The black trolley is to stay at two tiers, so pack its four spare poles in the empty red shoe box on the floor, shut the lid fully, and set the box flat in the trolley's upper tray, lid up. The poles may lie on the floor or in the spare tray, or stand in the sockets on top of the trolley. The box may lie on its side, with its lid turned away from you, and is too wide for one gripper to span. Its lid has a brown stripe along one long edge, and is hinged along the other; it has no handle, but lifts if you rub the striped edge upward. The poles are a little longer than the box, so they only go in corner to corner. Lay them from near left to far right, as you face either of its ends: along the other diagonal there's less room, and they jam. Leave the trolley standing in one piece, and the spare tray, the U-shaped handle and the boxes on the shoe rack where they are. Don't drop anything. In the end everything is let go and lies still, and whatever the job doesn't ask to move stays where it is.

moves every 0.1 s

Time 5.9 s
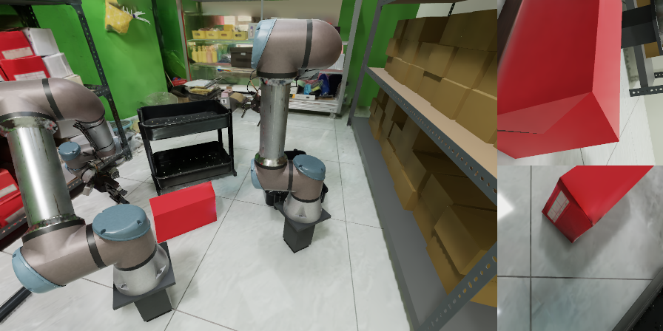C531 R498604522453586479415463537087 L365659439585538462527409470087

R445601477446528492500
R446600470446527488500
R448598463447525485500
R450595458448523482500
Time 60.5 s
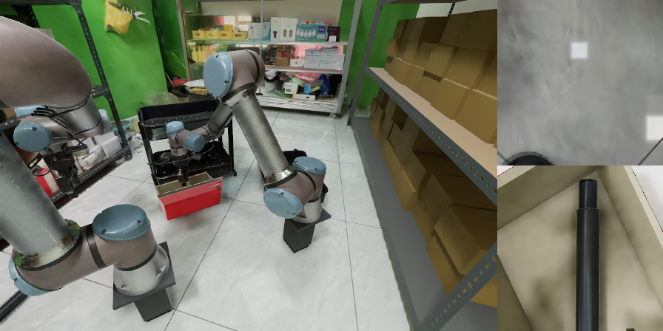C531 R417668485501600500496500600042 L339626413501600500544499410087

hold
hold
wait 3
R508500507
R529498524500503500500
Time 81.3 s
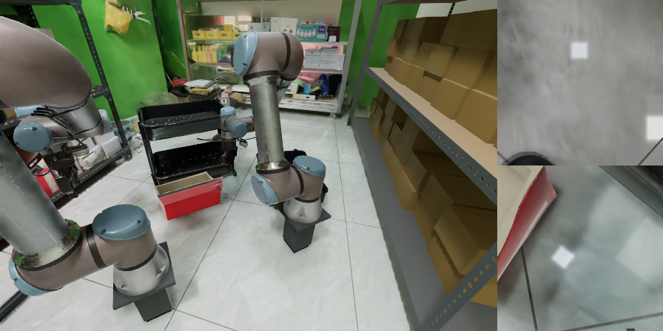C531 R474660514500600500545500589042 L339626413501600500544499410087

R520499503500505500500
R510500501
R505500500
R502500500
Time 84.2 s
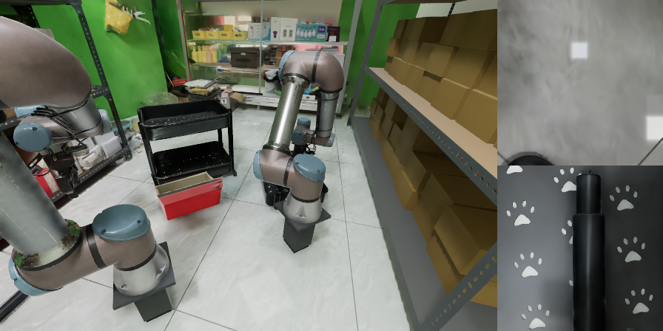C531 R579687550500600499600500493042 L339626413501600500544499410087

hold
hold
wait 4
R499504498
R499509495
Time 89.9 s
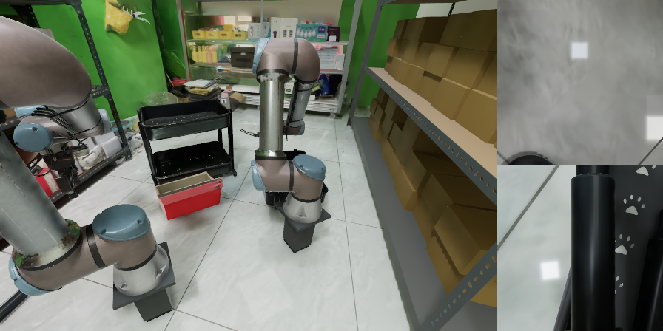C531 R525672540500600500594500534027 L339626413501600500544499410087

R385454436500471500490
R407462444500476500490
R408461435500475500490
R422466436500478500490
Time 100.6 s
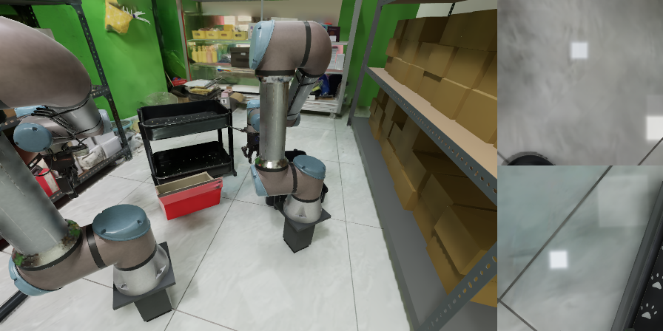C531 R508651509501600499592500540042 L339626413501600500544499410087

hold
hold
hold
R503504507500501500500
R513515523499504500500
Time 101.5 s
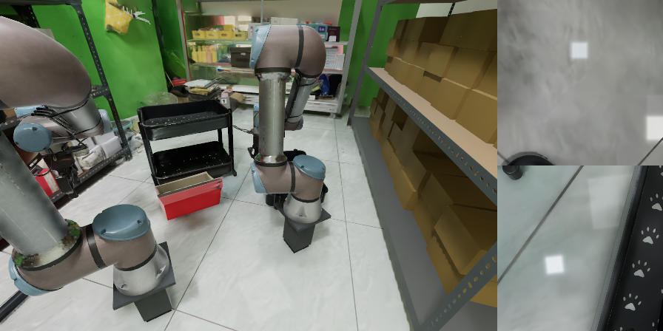C531 R518660523501600499595500532042 L339626413501600500544499410087

R569571563500513500500
R574576556500513500500
R575578549499513500500
R564568538499511500500
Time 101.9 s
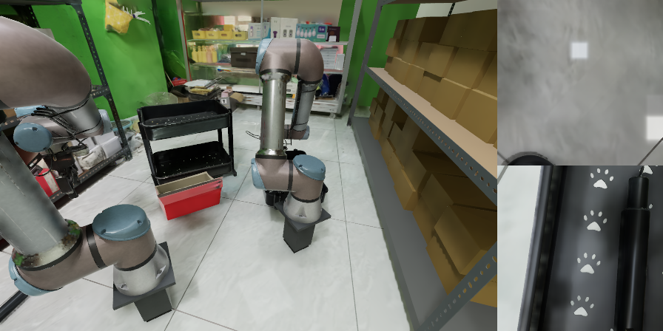C531 R533675536501600500597499523042 L339626413501600500544499410087

R545549524499508500500
R528531513500505500500
R514517507
R507509503
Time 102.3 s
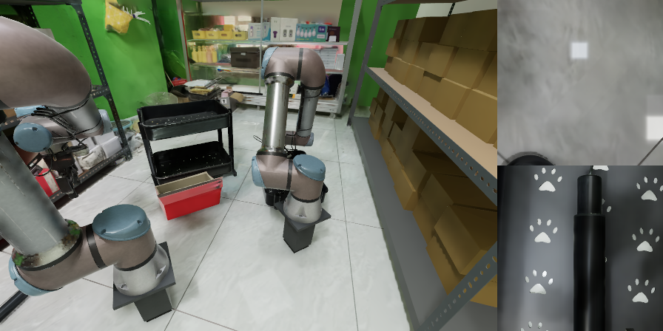C531 R543686542501600499599499516042 L339626413501600500544499410087

R503505502
R501503501
R500502500
hold
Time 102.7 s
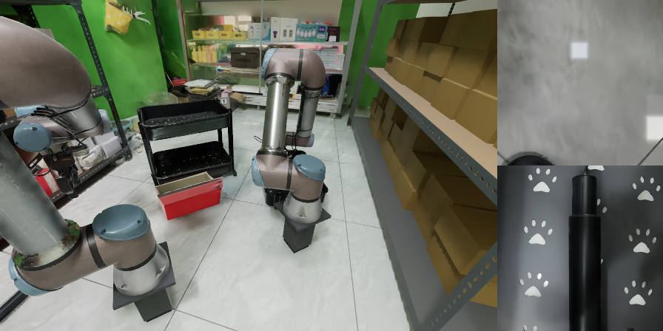C531 R544687542501600499599499516042 L339626413501600500544499410087

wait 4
R500504497
R500509494
R500514491500499500506
R500518489500499500506
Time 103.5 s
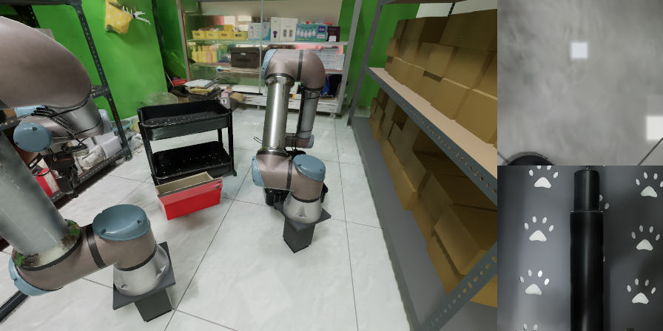C531 R544689541501600499599499516042 L339626413501600500544499410087

R500519489500499500508
R500520490500500500508
R500521492
R500522494
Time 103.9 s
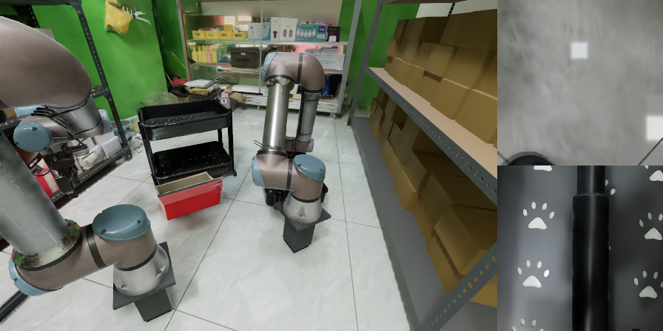C531 R544694539501600500599499517049 L339626413501600500544499410087

R501522496
R501522497
R501518498
R501514499
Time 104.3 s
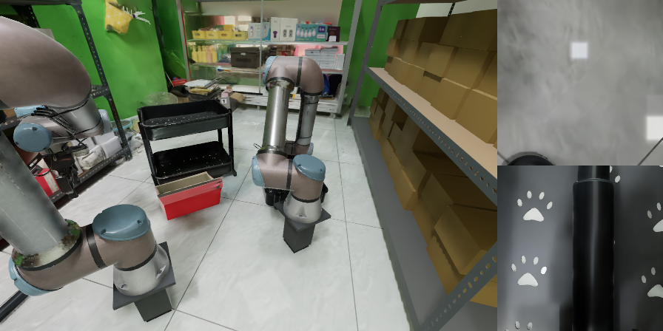C531 R544699538501600499599499517049 L339626413501600500544499410087

R501511500
R500508500
R500505500
R500503501500500500460
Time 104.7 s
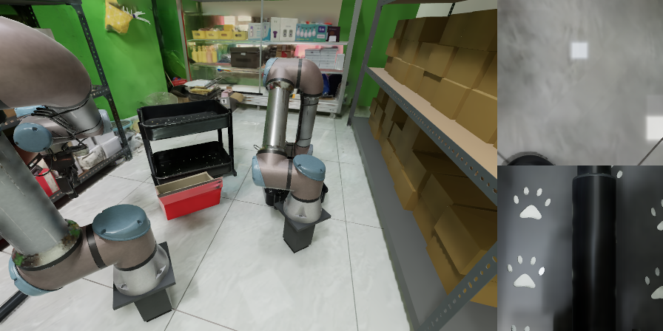C531 R544701538501600499599499517049 L339626413501600500544499410087

R500501501500500500460
R501500501500500500460
hold
R500498500500500500463
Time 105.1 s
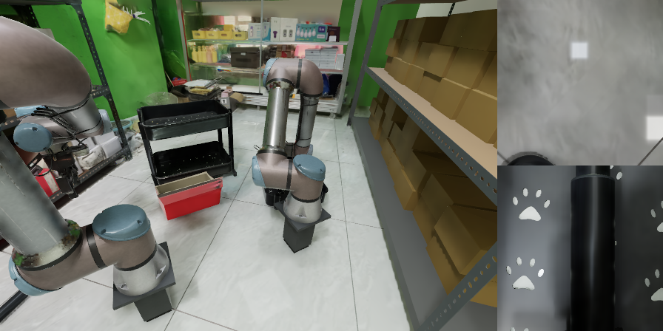C531 R544701538501600500599499517027 L339626413501600500544499410087

R500496499499500500473
R500491499500500500473
R500486500500500500473
R500482500
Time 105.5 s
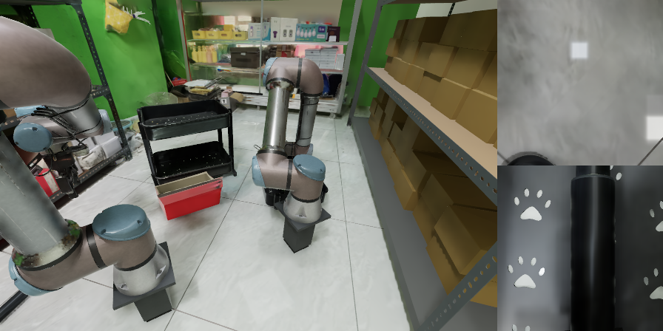C531 R544700538501600499599500517027 L339626413501600500544499410087

R500480500
R500478500
R500478500
R500483500
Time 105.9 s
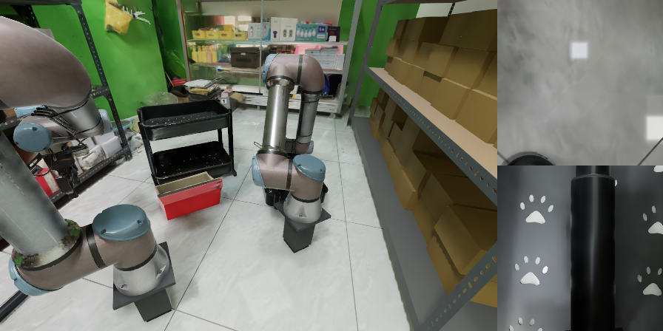C531 R544695538501600499599500517027 L339626413501600500544499410087

R500488500
R500492500
R500495499
R500497499
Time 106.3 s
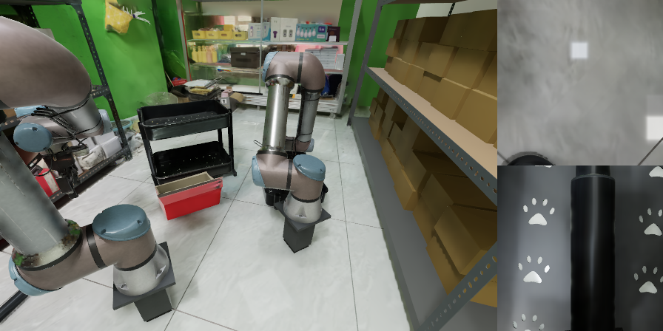C531 R544692538501600499599500517027 L339626413501600500544499410087

hold
hold
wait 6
R497496498
R487481491500498500490
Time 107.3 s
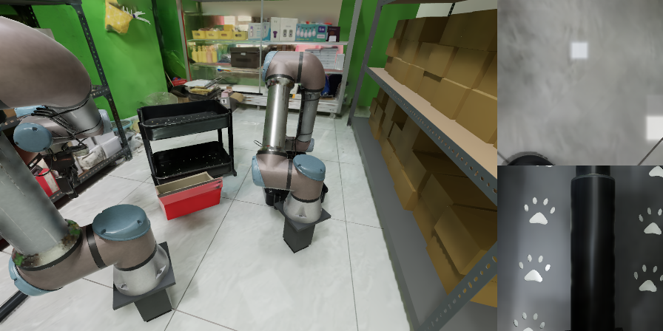C531 R544692538501600499599499517027 L339626413501600500544499410087

R473460479500496500490
R458439463500494500490
R447424447500492500490
R441419434501491500490
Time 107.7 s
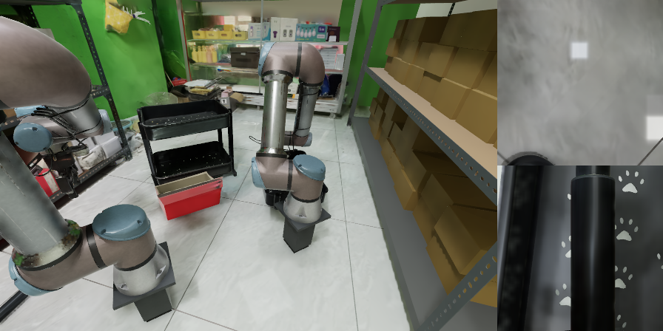C531 R535680531501600499598500521027 L339626413501600500544499410087

R443423427501491500490
R450434428501491500490
R462451440501493500490
R475468458500495500490
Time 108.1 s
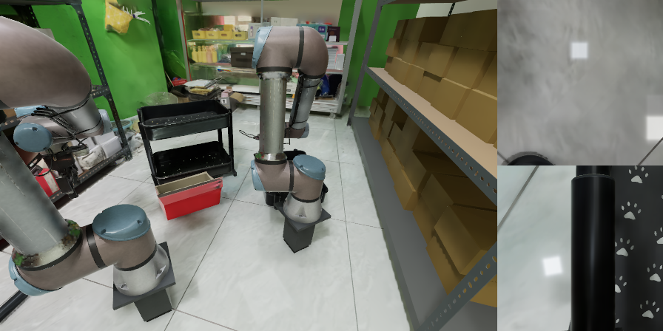C531 R523663515501600500596499528027 L339626413501600500544499410087

R486482474
R493491486
R497495493
R498497496
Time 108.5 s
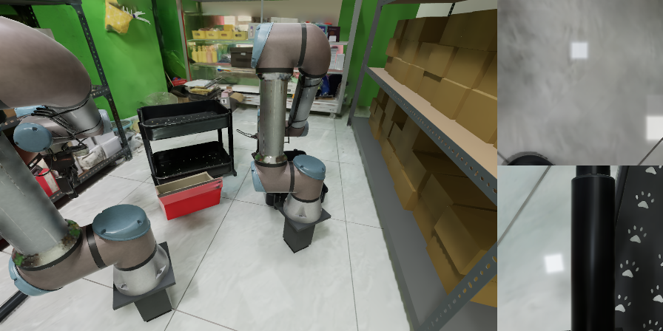C531 R520660510501600500595499530027 L339626413501600500544499410087

R499498498
hold
hold
hold
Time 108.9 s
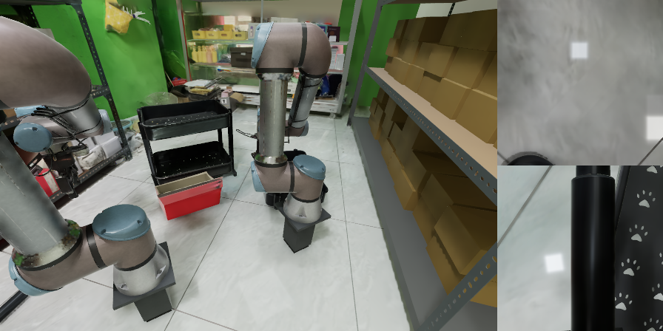C531 R520660510501600500595499530027 L339626413501600500544499410087

R494500502501498500490
R478500508500491500490
R453499514500480500490
R421499519500468500490
R387499517500455500490
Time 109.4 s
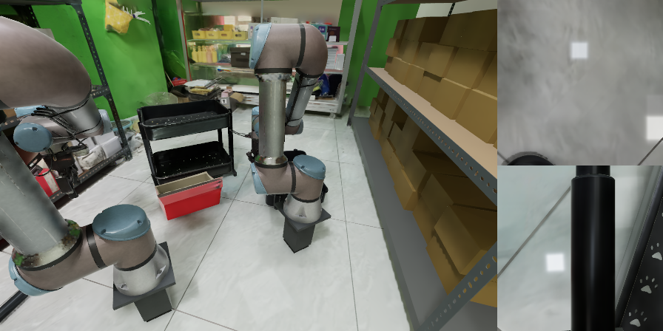C531 R513659512501600500592499539027 L339626413501600500544499410087

R355501509500445500490
R379501503500455500490
R360503489499450500490
R397503487499464500490
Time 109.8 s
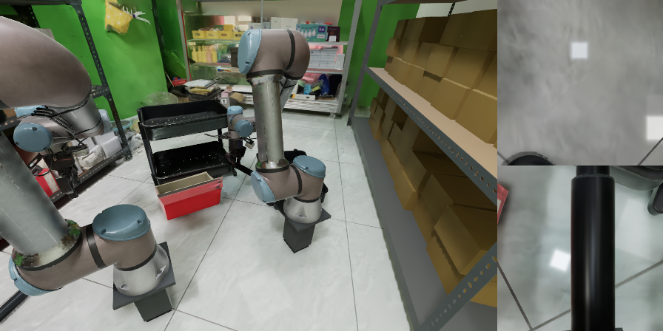C531 R483659514501600500569499572027 L339626413501600500544499410087

R376505471499457500490
R360506453500452500490
R385506458500461500490
R376507442500458500490
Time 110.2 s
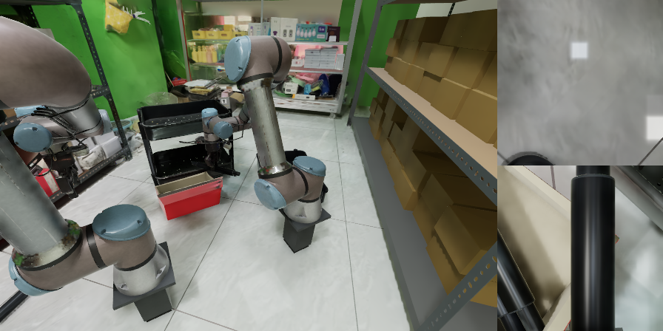C531 R453660507500600500539500592027 L339626413501600500544499410087

R411506454500470500490
R408507444500468499490
R414507442500470499490
R427507447500474499490
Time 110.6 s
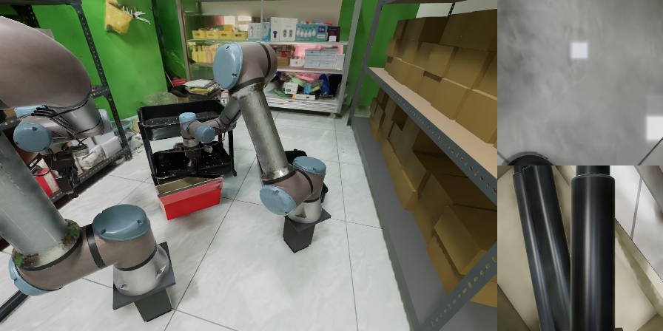C531 R427661493501600500510500600027 L339626413501600500544499410087

R448506461500481500490
R468504475500488500490
R483503487500494500490
R492502494500497500490
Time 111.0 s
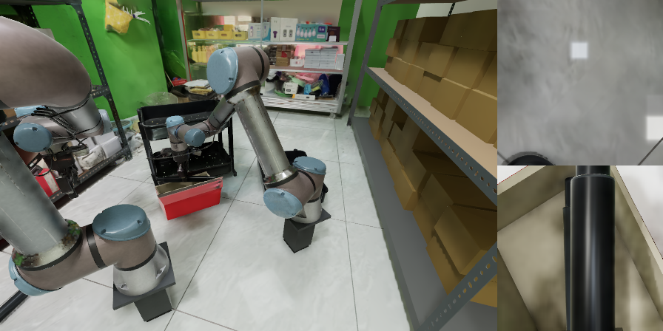C531 R417662486501600501497499600027 L339626413501600500544499410087

R496502498
R498502499
hold
hold
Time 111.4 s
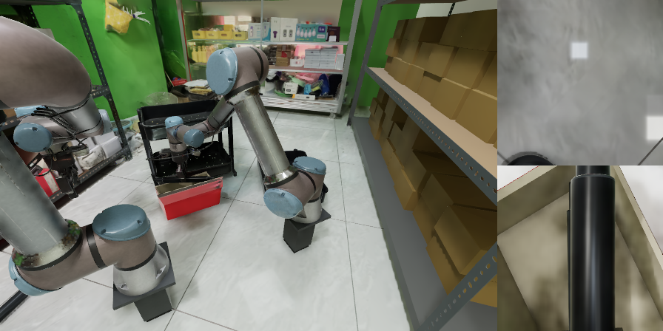C531 R417663485501600500496500600027 L339626413501600500544499410087

hold
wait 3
R501505501
R501511501
R501516500
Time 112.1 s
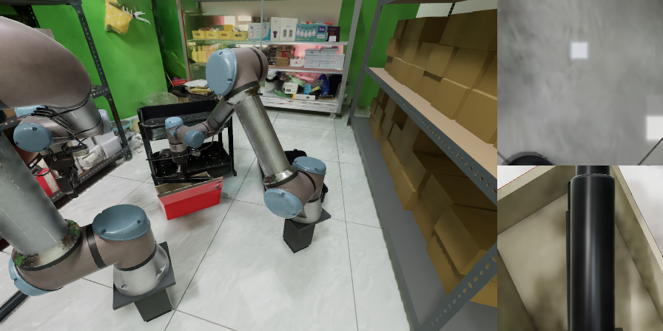C531 R416664485501600501496499600027 L339626413501600500544499410087

R501520500
R501522499
R501523499
R501524499
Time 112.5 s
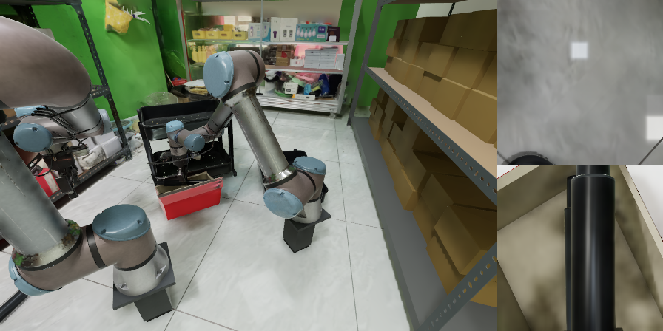C531 R416668485501600501496499600027 L339626413501600500544499410087

R501524499
R501524499
R501524499
R501524499
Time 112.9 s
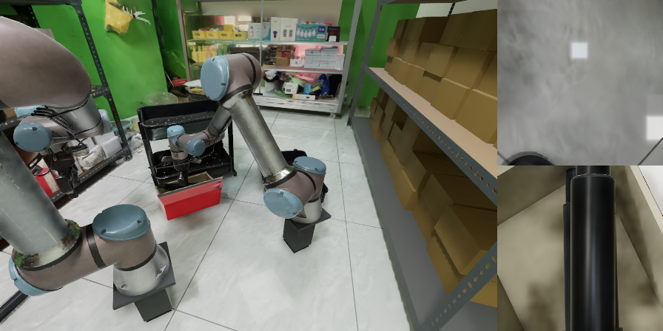C531 R416674485501600501496499600027 L339626413501600500544499410087

R501524499
R501521499
R501518499
R501512499499500500514
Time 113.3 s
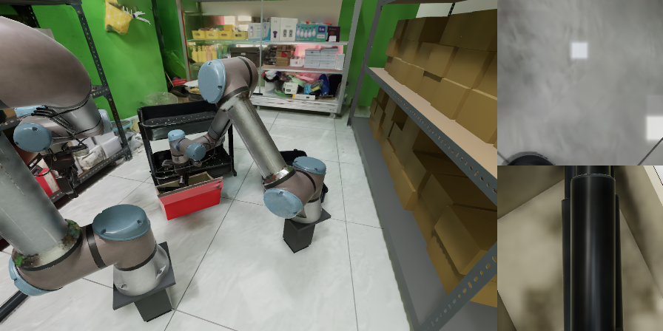C531 R416679485501600501496499600027 L339626413501600500544499410087

R501508499499500500514
R501504499499500500514
R501502500500500500514
R501496500500500500512
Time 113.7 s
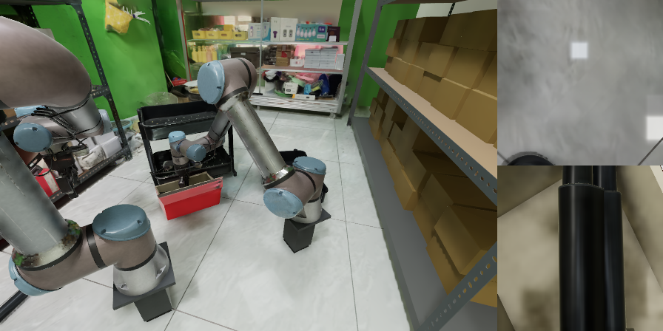C531 R417680485501600500496500600042 L339626413501600500544499410087

R501490500
R501485500
R500481500
R500479500
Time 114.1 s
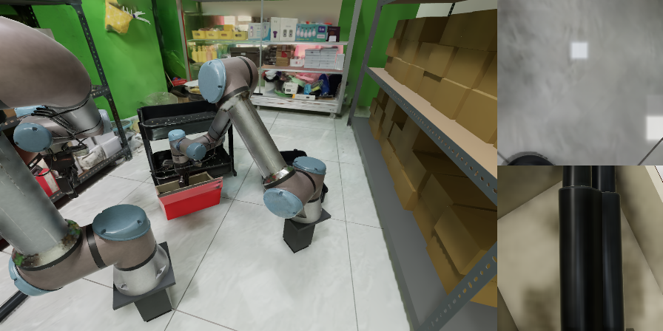C531 R417678485501600500496500600041 L339626413501600500544499410087

R500478500
R500477500
R500477500
R499477500
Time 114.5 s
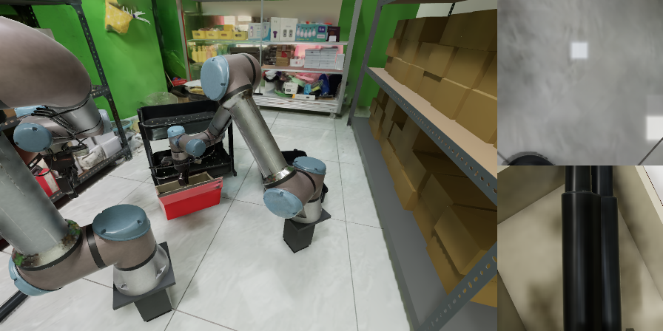C531 R417673485501600500496500600041 L339626413501600500544499410087

R499477501
R499482501
R499486501
R499491500
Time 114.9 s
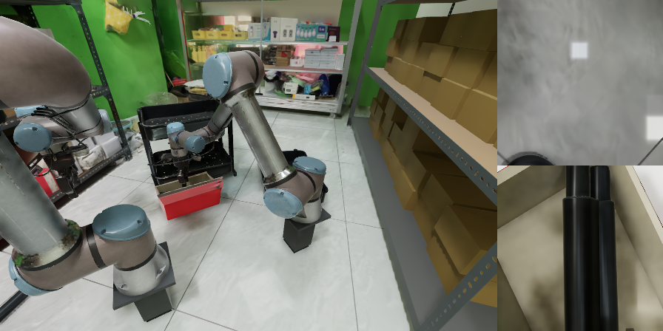C531 R417669485501600500496500600041 L339626413501600500544499410087

R499494500
R499496500
R499496500
R500497500
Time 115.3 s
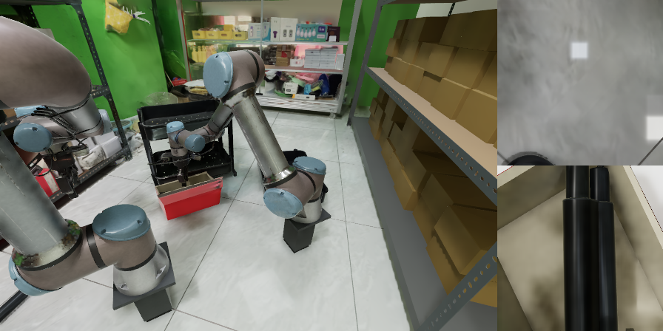C531 R417669485501600500496500600041 L339626413501600500544499410087

R500498500
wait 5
R501499499
R501495495500503500500
R502488490501507500500
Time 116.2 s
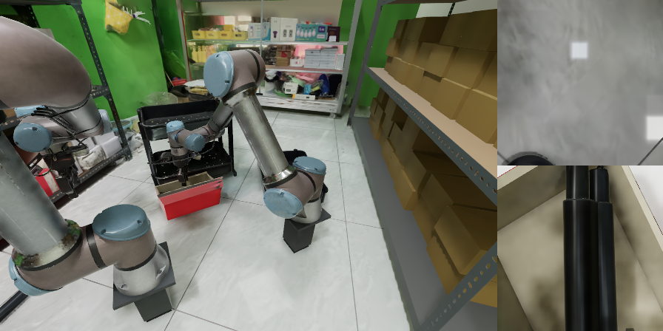C531 R417668485501600500497500600041 L339626413501600500544499410087

R503479483502512500500
R505471475503517501500
R508463468504521501500
R511456461504525502500
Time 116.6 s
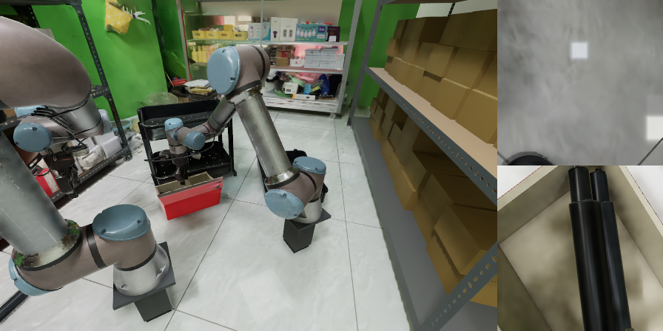C531 R418661480500600502510498600041 L339626413501600500544499410087

R514452456505529503500
R518449451505532504500
R521448448505535505500
R525448446505536505500
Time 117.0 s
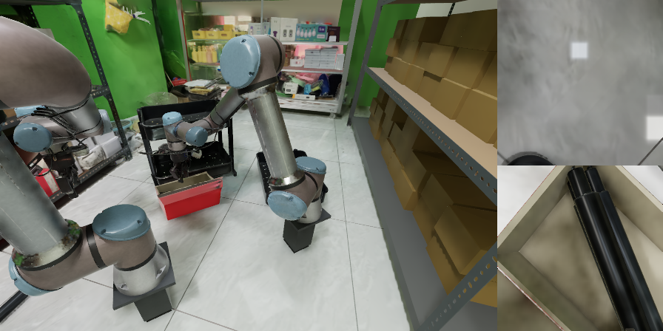C531 R421651470499600506531494595041 L339626413501600500544499410087

R528449445505537506500
R531451445504537507500
R533454447504537508500
R534459449504535508500
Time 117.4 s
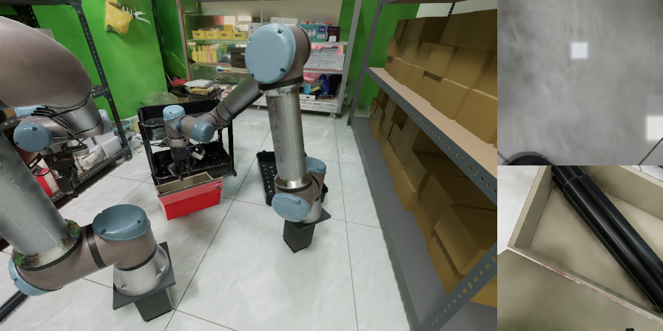C531 R428639457496599511559493581041 L339626413501600500544499410087

R534463453503533508500
R533468457503531508500
R530473463502528508500
R527479469502524507500
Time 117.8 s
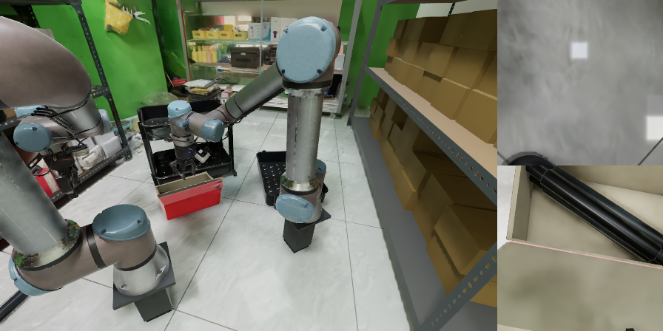C531 R436629445493599516580496559041 L339626413501600500544499410087

R522484475501519506500
R517489482501514504500
R511493488500509503500
R506496493500505501500
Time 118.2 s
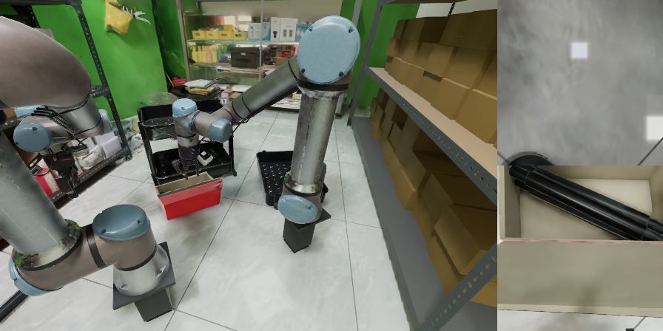C531 R441626440491598518588499548041 L339626413501600500544499410087

R503498497
R502499498
hold
hold
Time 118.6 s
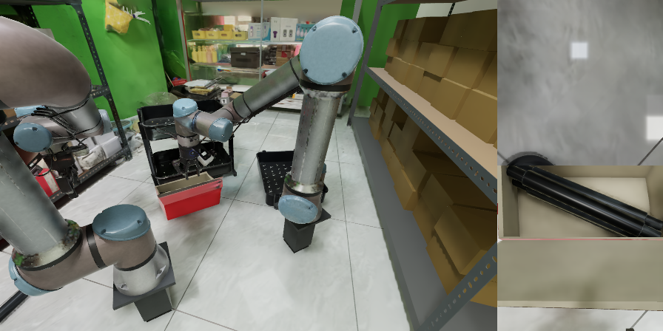C531 R441626439491598518588500547041 L339626413501600500544499410087

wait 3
R500506501
R499512501
R499517501
R499522501
R500523500
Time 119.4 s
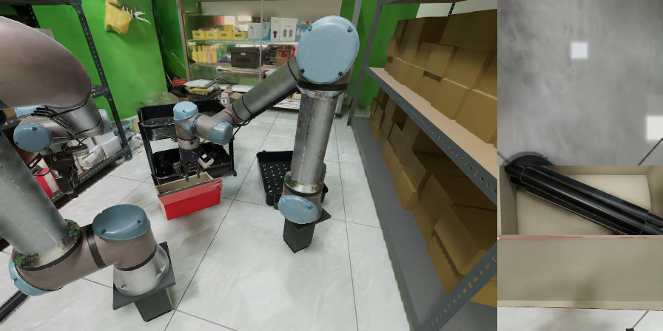C531 R441629439491598518588499547041 L339626413501600500544499410087

R500524500
R500525500
R500525500
R500525500
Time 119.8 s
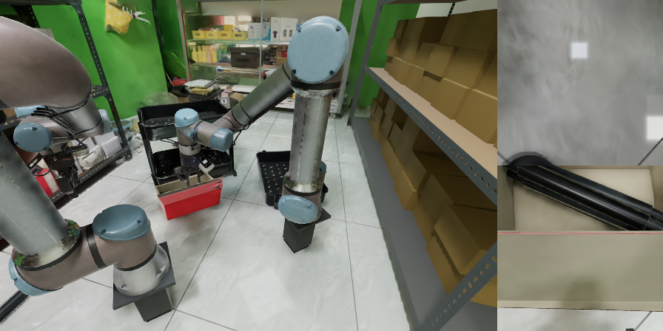C531 R442634439491598518588499547041 L339626413501600500544499410087

R500525500
R500525500
R500525500
R500525501
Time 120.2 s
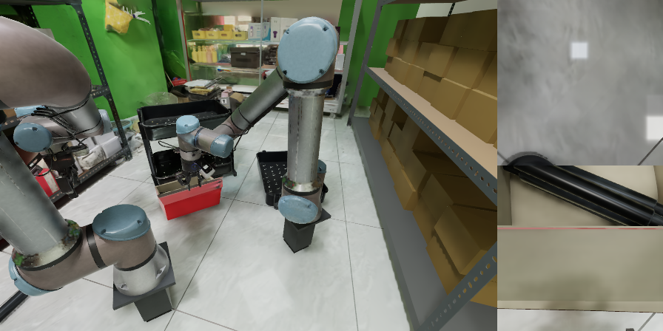C531 R442640439491598518588499547041 L339626413501600500544499410087

R500525501
R499522502
R498520504
R495514508
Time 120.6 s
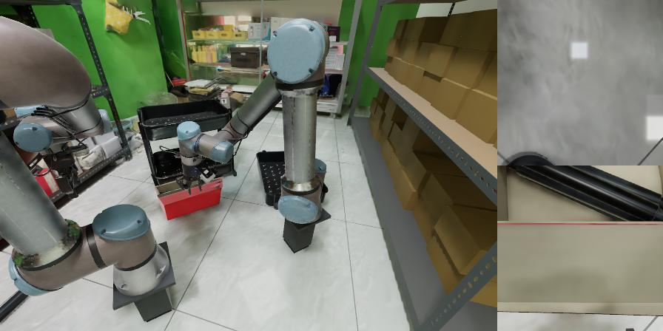C531 R441646439491598518588499547041 L339626413501600500544499410087

R493508512
R492503516
R490498518
R489494519
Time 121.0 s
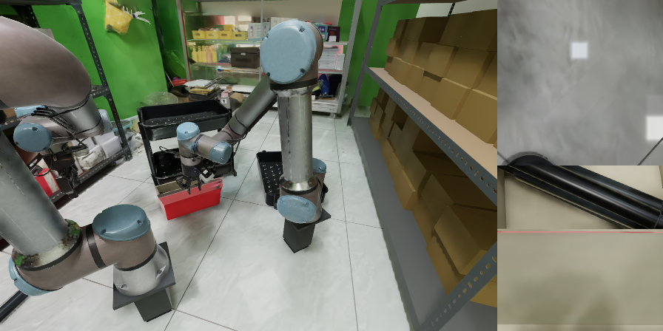C531 R440647442491598518588499547041 L339626413501600500544499410087

R489491519
R489490519
R490489520
R490489520
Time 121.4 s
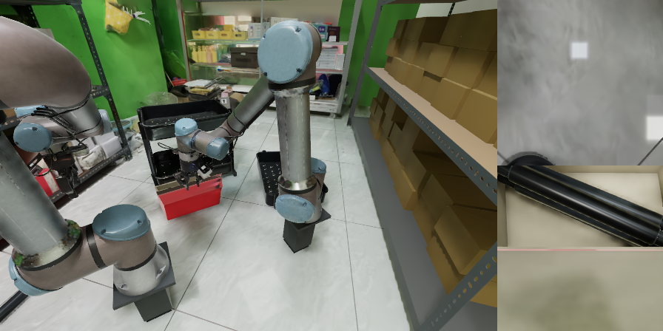C531 R437644447491598518588499547041 L339626413501600500544499410087

R490490520
R489491520
R489492521
R488493521
